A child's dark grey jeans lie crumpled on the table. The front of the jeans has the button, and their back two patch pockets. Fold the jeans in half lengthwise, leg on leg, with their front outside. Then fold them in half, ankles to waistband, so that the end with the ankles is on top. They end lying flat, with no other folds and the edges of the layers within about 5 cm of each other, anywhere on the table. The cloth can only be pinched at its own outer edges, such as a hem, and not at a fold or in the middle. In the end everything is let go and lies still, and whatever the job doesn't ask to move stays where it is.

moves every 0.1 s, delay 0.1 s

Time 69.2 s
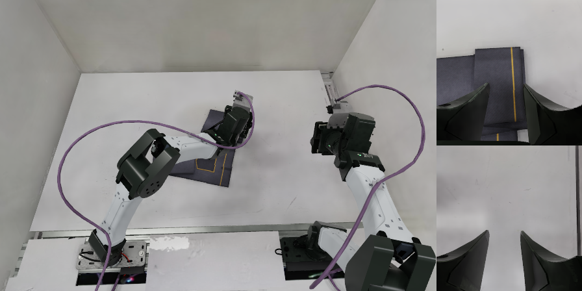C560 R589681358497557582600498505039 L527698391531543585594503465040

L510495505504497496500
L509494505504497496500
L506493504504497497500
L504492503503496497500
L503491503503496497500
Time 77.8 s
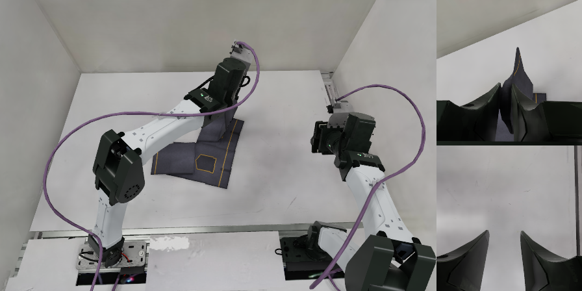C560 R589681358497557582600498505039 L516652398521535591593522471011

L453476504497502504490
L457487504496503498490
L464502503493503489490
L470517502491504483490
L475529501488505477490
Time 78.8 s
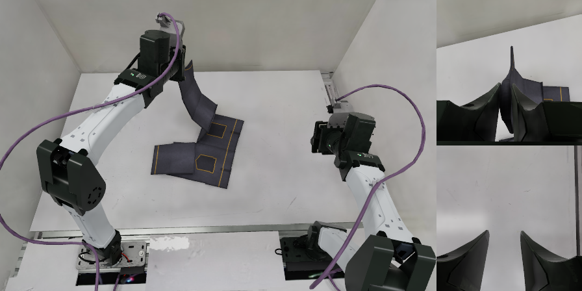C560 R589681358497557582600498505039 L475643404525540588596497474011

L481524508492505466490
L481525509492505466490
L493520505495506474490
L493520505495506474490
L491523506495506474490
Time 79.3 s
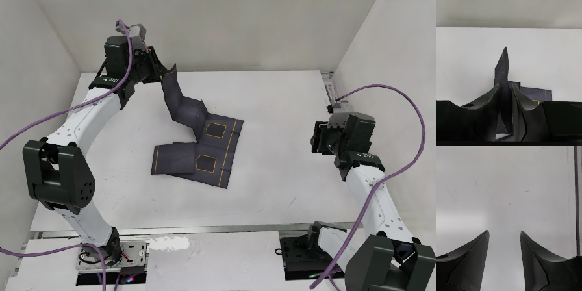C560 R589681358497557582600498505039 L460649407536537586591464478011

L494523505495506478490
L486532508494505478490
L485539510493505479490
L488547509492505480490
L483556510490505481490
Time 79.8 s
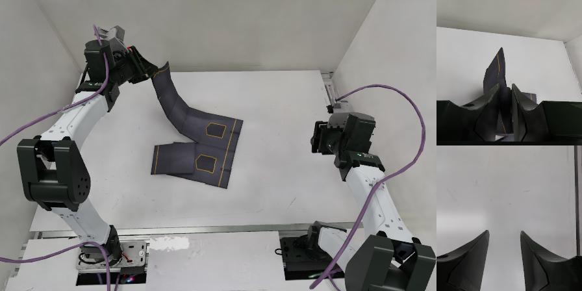C560 R589681358497557582600498505039 L452649409544529585581447476011

L483557508491505482490
L481555509492505482490
L489546505494504486490
L489547505494504486490
L489548504494505486490
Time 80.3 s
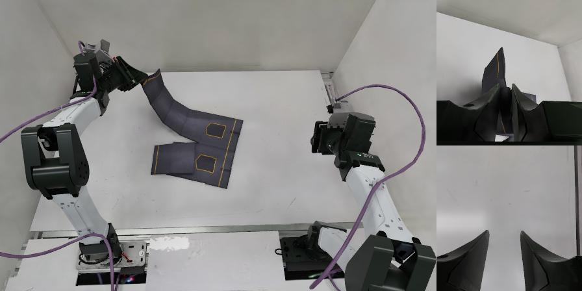C560 R589681358497557582600498505039 L440662413548527584571432482011

L484553506494505484490
L486550503493504487490
L486552502493503488490
L488549502495504489490
L490548502496504490490
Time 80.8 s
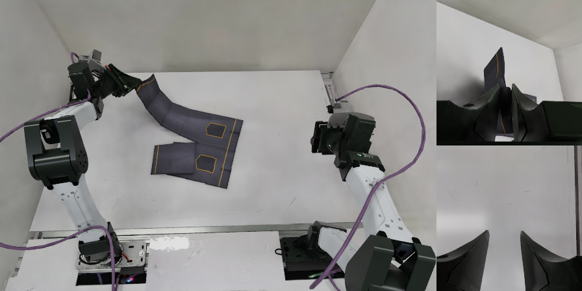C560 R589681358497557582600498505039 L431672417550524583563424483011

L484557503494503491490
L482558503495503492490
L490545502497504494490
L491541503498504495490
L492536503499504495490
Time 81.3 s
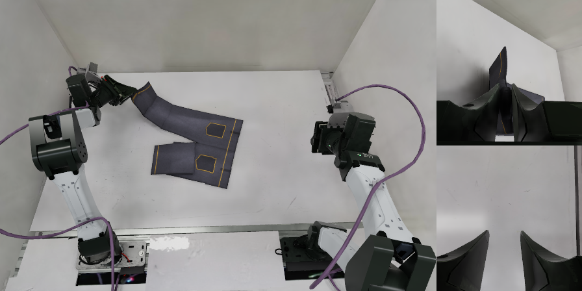C560 R589681358497557582600498505039 L423686418551524583559420487011

L492535504500504496490
L495533502499503496490
L496534499497503495490
L499531499497503496490
L499529500498503496490
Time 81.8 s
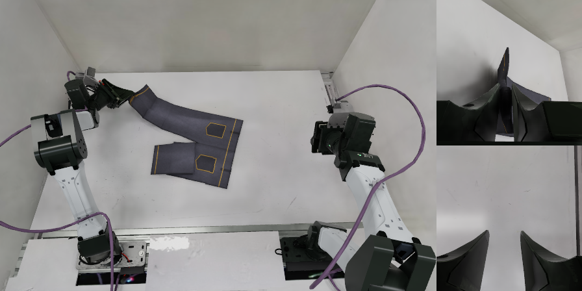C560 R589681358497557582600498505039 L418692420551523583558420486011

L499530499498503496490
L499531498497503496490
L500531497497503496490
L500530497497503496490
L500530497497503496490
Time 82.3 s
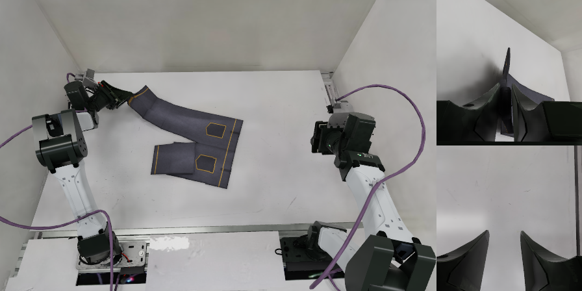C560 R589681358497557582600498505039 L416695422551522583558420485011

L501528497497503496490
L503526496497503496490
L504524496497503496490
L505523496497503496490
L505523495497503496490
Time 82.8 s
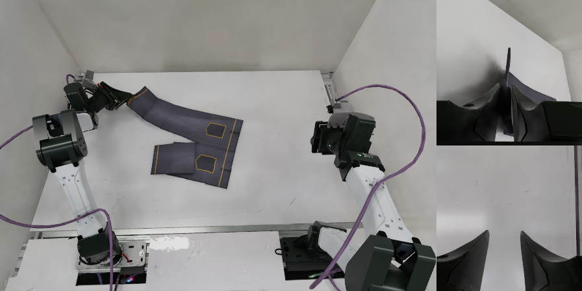C560 R589681358497557582600498505039 L415697422551522583558420485011

L506524495497503496490
L505522495496503496490
L504516496497502497490
L503506497
L502498499
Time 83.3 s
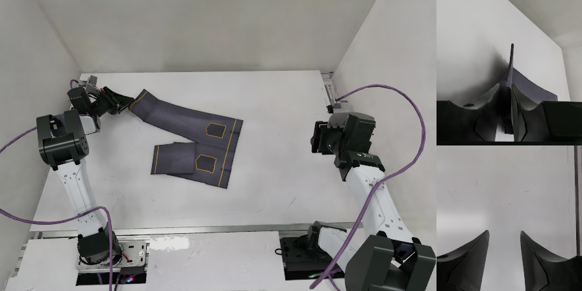C560 R589681358497557582600498505039 L416703421554523581555417487011

L501497499
hold
hold
hold
L500499499499500500529
L499498499499500500529
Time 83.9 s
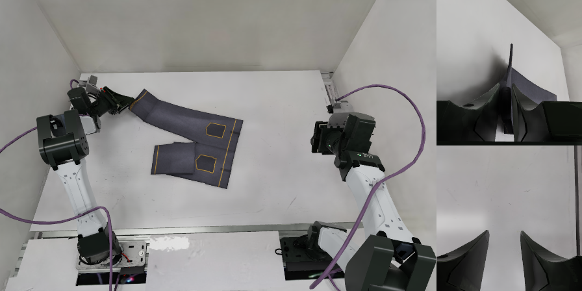C560 R589681358497557582600498505039 L416702421555522581554417486012

L496494500500500502526
L492490501500500504500
L487479502501501510500
L482467504503501516500
L492457499506502521500
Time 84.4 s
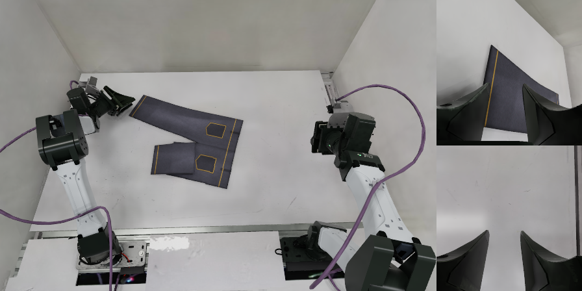C560 R589681358497557582600498505039 L415704420554525580556418488039

L505451494509502523500
L521461486508501522500
L533479480506500519500
L541497477502500516500
L543504478502499514500
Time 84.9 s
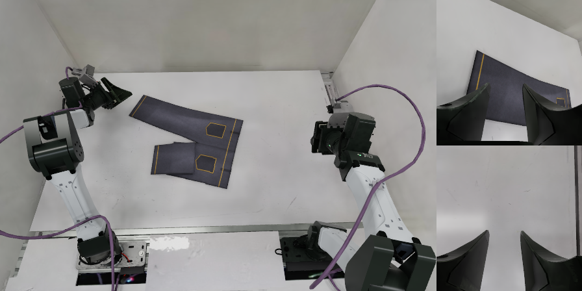C560 R589681358497557582600498505039 L418691416550530581571432481039

L538499480504498514500
L534490482507497515500
L522484491509497513500
L522482492509497513500
L524485491509497512500
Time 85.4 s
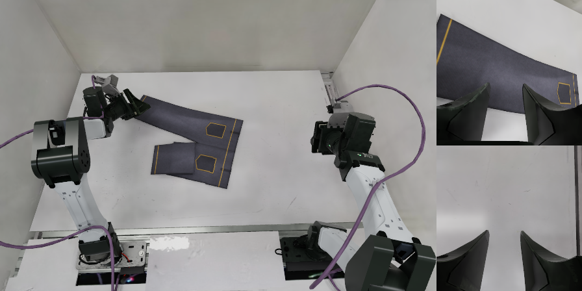C560 R589681358497557582600498505039 L435694406548536580578440480039

L531491484507496513500
L524490488507497511500
L527488489508497511500
L525487489508496512500
L528490484508496512500
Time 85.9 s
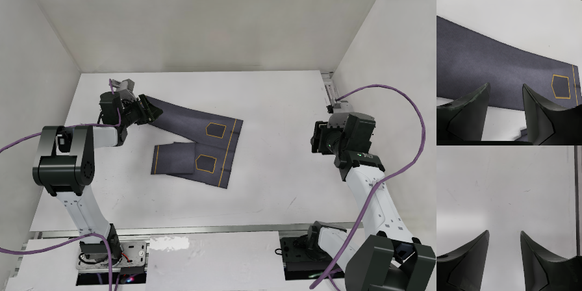C560 R589681358497557582600498505039 L447693399546538580582448477039

L523489489507497511500
L525488489508497511500
L524489488507496511500
L528492483507495512500
L522491488507496510500
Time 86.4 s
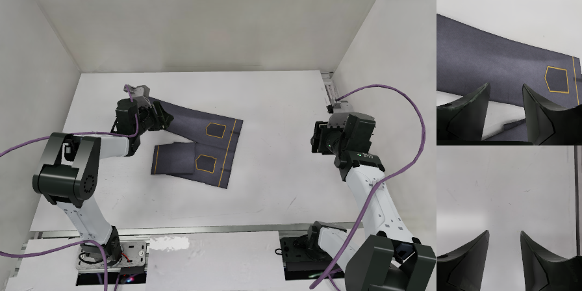C560 R589681358497557582600498505039 L459693391541540582588458477039

L523490488507496510500
L521491488507495511500
L526492484507494512500
L522491487506496510500
L522492486506496510500
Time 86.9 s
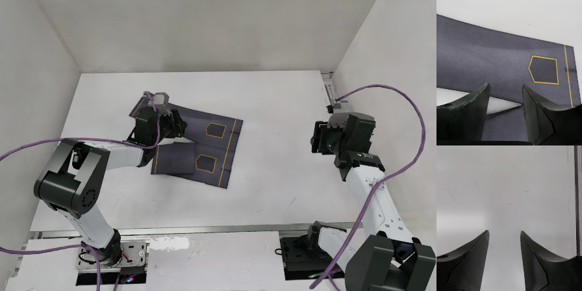C560 R589681358497557582600498505039 L471693385538540583591467475039

L519493486506494510500
L524495482506493512500
L521495484505495510500
L520495484504495510500
L517495486504493511500
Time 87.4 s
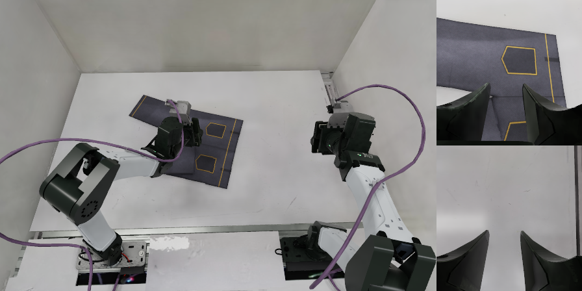C560 R589681358497557582600498505039 L487692376536539585593477471039

L522495483505493512500
L521493486504495510500
L523491488505495510500
L522492491505494511500
L527495487505493512500
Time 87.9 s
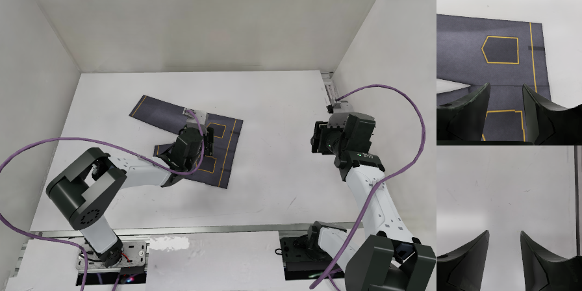C560 R589681358497557582600498505039 L497691369532539586595486471039

L521501489503495511500
L520509487502495511500
L516513489502493511500
L519512489502493510500
L518509489502495508500
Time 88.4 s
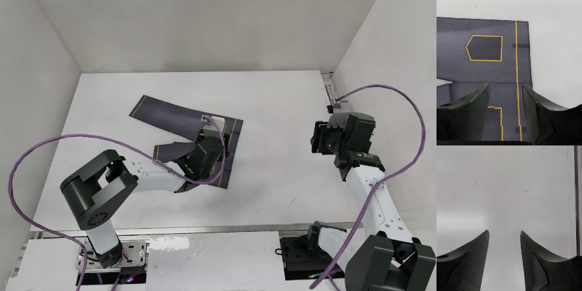C560 R589681358497557582600498505039 L508692363528538588596494472039

L513509491501495506500
L508509496501494505500
L508510497501494504500
L508510496501494504500
L508509494501495503500
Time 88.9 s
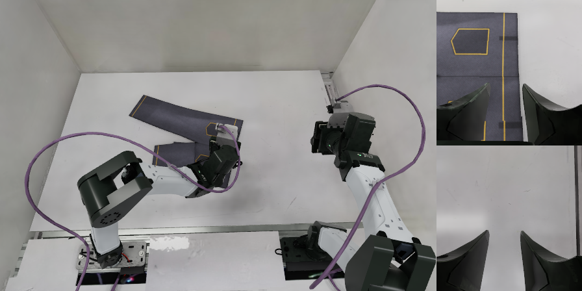C560 R589681358497557582600498505039 L514694359526538589596498472039

L506506496501495503500
L505505498501495502500
L505505498501496502500
L506506498501496502500
L504506498501496502500
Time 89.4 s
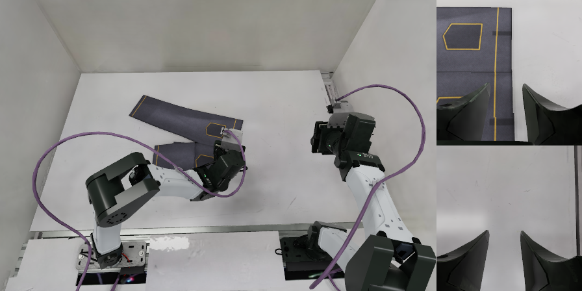C560 R589681358497557582600498505039 L518697357525539589596499473039

L503504499501496502500
L501501501501496502500
L500500501501496502500
L500500501501496502500
L499501501501496502500
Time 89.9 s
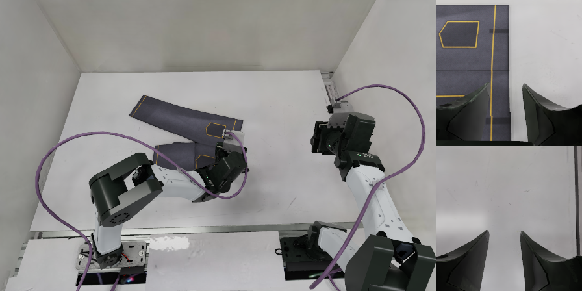C560 R589681358497557582600498505039 L519698356525539589596499473039

L499502500501497502500
L498503500501498502500
L498502500
hold
hold
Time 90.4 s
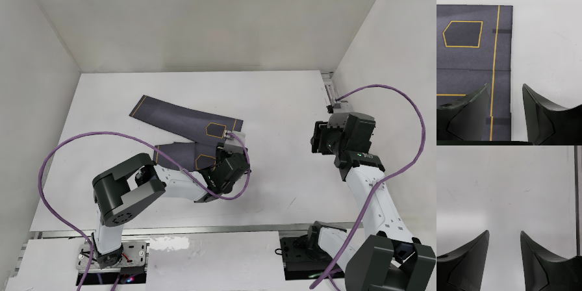C560 R589681358497557582600498505039 L519698356522538590597502476039

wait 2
L503512501
L504522502
L504524503
L504522502
L504513503501500497500
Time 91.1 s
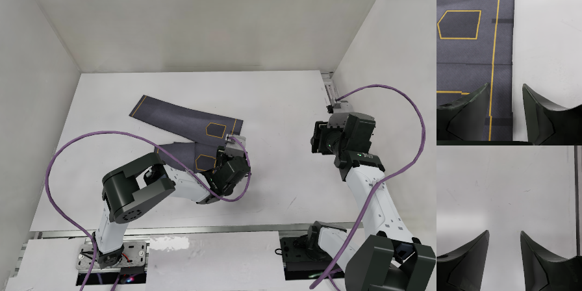C560 R589681358497557582600498505039 L518706356520540589597504476039

L504509503502500496500
L503507502502500496500
L503506502501500497500
L502506502501500497500
L501506501501500497500
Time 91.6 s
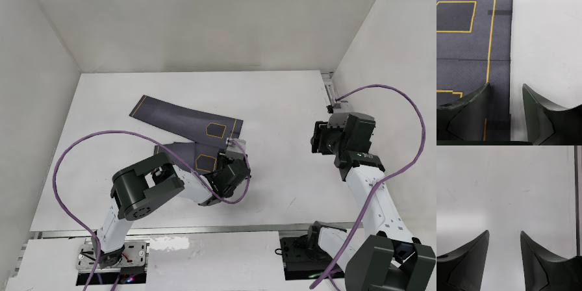C560 R589681358497557582600498505039 L519710357520540590597504476039

L501508501501500497500
L501508501501500497500
L500509500
L500509499
L499509498
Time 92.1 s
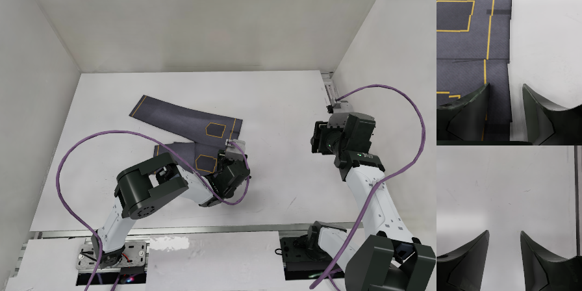C560 R589681358497557582600498505039 L520711358520537591597502478039

L499509498
L499509497
L499509497
L499509497
L499509497
L499509497498502501500
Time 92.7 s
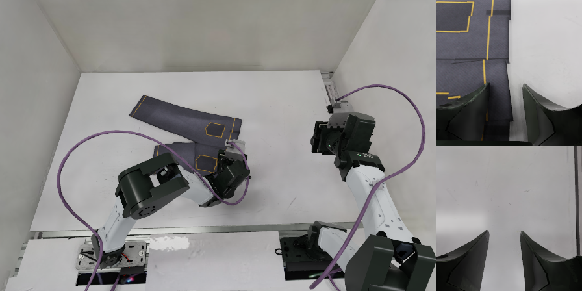C560 R589681358497557582600498505039 L520711358520536591598501478039

L498508497498502501500
L497508497498502502500
L498508497498502502500
L498508497498502502500
L498508497498502502500
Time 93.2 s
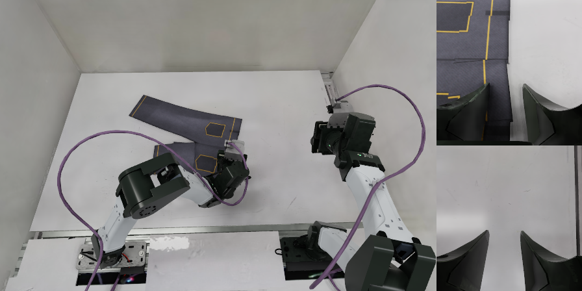C560 R589681358497557582600498505039 L520711358521535591598500478039

L498508497497502503500
L499508497497502503500
L499508496497502503500
L499508496497502503500
L499508496497502503461
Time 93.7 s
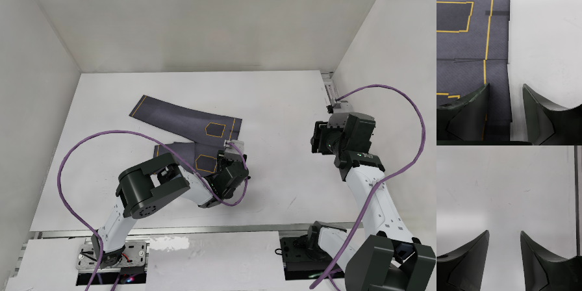C560 R589681358497557582600498505039 L520711358521535591598499478039

L499508497497502503461
L502507495497503502474
L498508496498501503490
L498507497498501503490
L498507497498501503490
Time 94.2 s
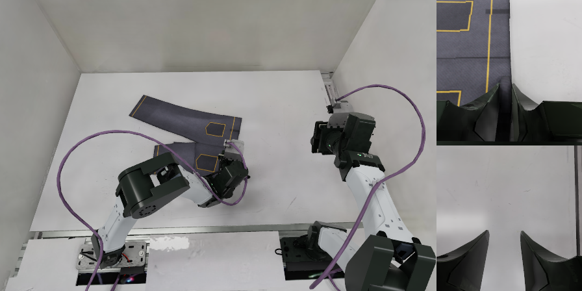C560 R589681358497557582600498505039 L520711358521535591597499477011

L498507497498501503490
L498507497498501503490
L498507497498501503490
L498507497498501503490
L491487498497502498490
L485467500495504493490
L480452500494510490490
L479438504496513487490
L484428511499516483490
L491419515503518480490
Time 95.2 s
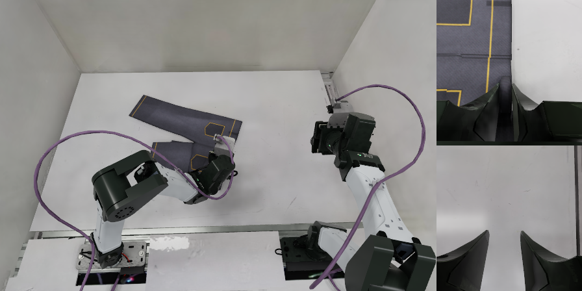C560 R589681358497557582600498505039 L513708355534547582594493465011

L500428514506513483490
L503429512508516484490
L503431510508518485490
L504430509508522484490
L504424512511523483490
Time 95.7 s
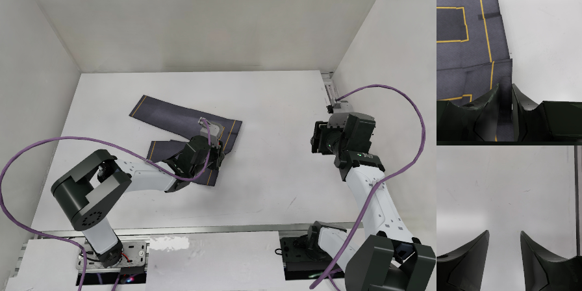C560 R589681358497557582600498505039 L510698355554549569584477451011

L512425509512525483490
L520427506514527483490
L520430509515520485490
L522426512517519484490
L521427513517520483490
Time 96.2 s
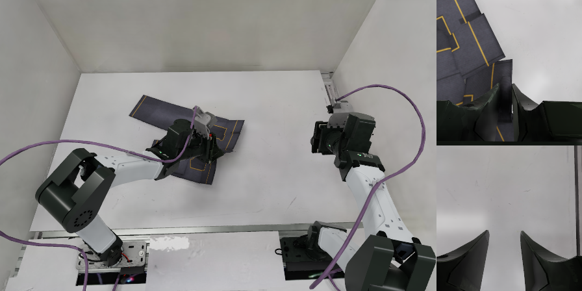C560 R589681358497557582600498505039 L509690354577545545562461432011

L521426514517523482490
L521427514516524481490
L525428510516523480490
L530427506516522479490
L539419502518518476490
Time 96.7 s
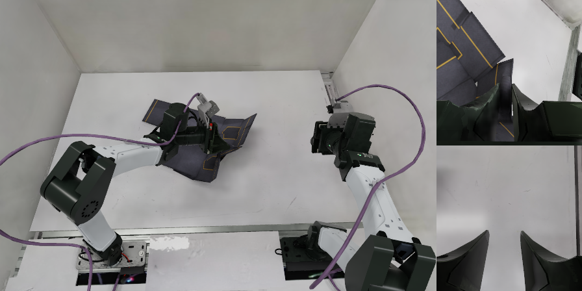C560 R589681358497557582600498505039 L515679354592532521535451420011

L532425506518511479490
L523433509518505482490
L529426506518504480490
L525432509518502482490
L531417507519500478490
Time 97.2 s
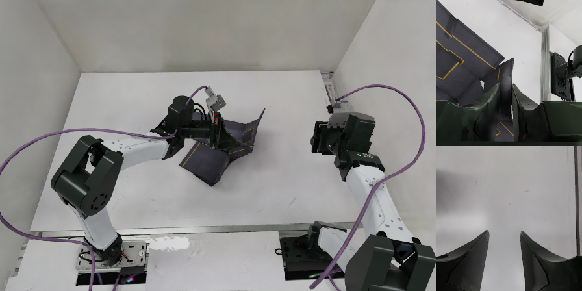C560 R589681358497557582600498505039 L522672352598520507517448416011

L522424508518498480490
L516430510518497482490
L519420509518496479490
L516427510517495481490
L512408507518492479490
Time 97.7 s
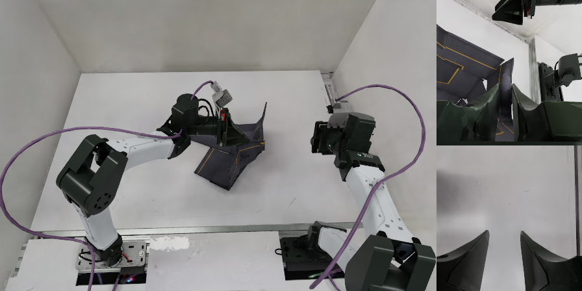C560 R589681358497557582600498505039 L529663350600509503507448415011

L507417508518491481490
L503424511517490483490
L501426511518491484490
L501427511519491484490
L501427510519491484490
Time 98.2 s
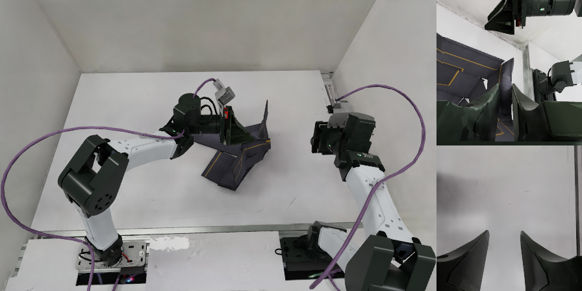C560 R589681358497557582600498505039 L531659349600506503506447416011

L501427510520492484490
L498408505520489481490
L497421503517491483490
L492421497513489485490
L489427497509487487490
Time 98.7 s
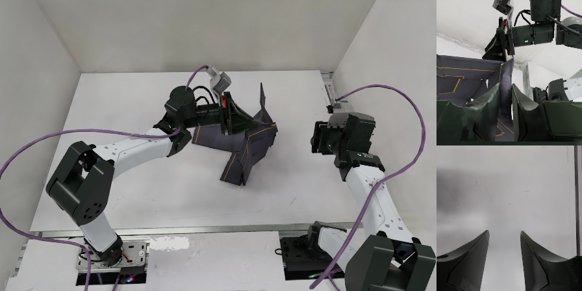C560 R589681358497557582600498505039 L531640350599492509505458409011

L487431497505483489490
L485429497504480489490
L485434499504475491490
L484443502503471493490
L484453506502468495490
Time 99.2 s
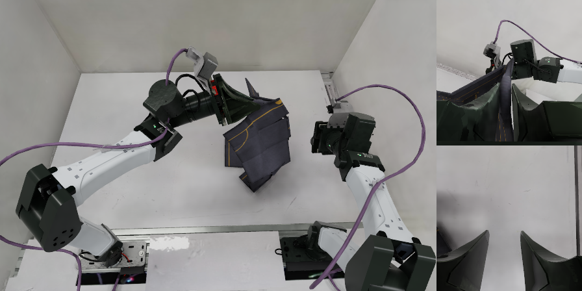C560 R589681358497557582600498505039 L527613344595478523514464408011

L484459510502466497490
L482462513502464498490
L481462513502463499490
L479465513502462500490
L477467513503462500490
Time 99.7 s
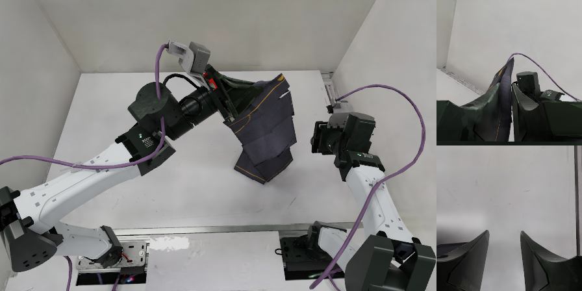C560 R589681358497557582600498505039 L524595340582472550540465415011

L476472513503461501490
L476477513503461501490
L476479512503461501490
L478481512502462502490
L481484513502462502490
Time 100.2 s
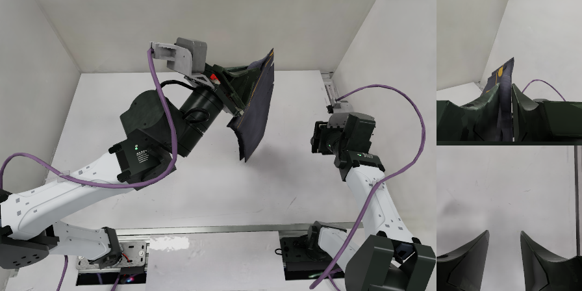C560 R589681358497557582600498505039 L519583337561468573565466432011

L483486511501463502490
L487494511501471502490
L489500510500480502490
L491504510500487502490
L495504508500492502490
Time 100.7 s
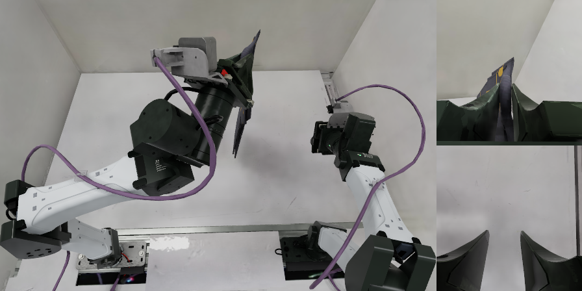C560 R589681358497557582600498505039 L515576338533466588584467457011

L500504507501495502490
L503505506501496502490
L504505505501498502490
L505505503
L503504502
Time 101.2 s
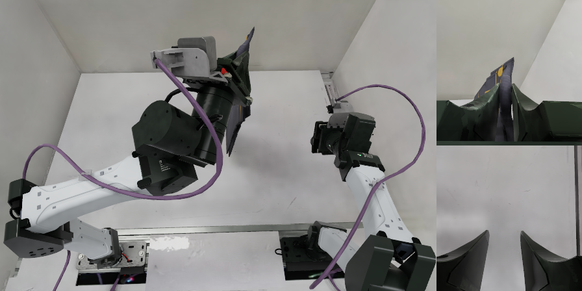C560 R589681358497557582600498505039 L514576339528466590586468461011

L502501500
hold
L501501500
L501501500
L502502500
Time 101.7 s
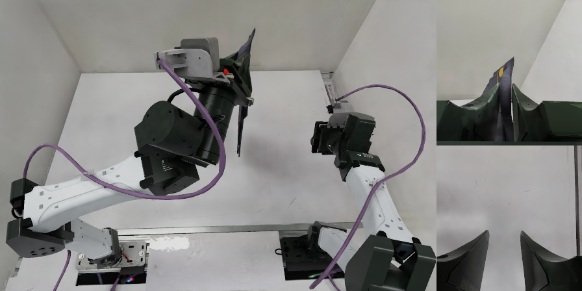C560 R589681358497557582600498505039 L514576339528466590587469461011

L501501500
L502502500
L502502500
L501502500
hold
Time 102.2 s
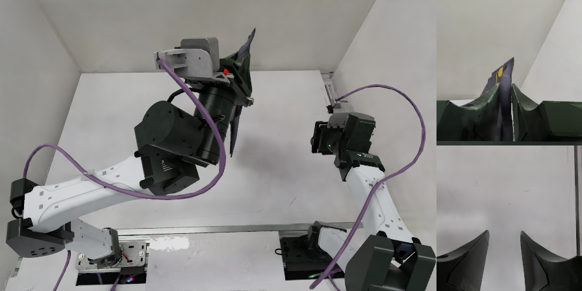C560 R589681358497557582600498505039 L514576339528466590587469461011

L501502500
L501502500
L501501500
hold
L501502500
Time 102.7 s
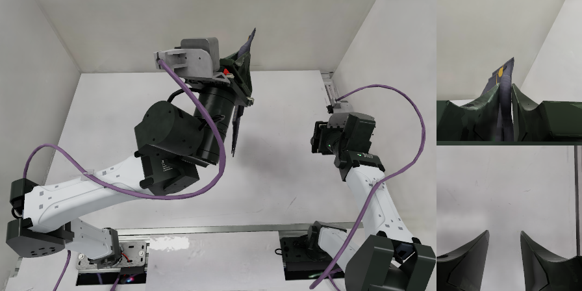C560 R589681358497557582600498505039 L514576339528466590587469461011

hold
hold
hold
hold
hold
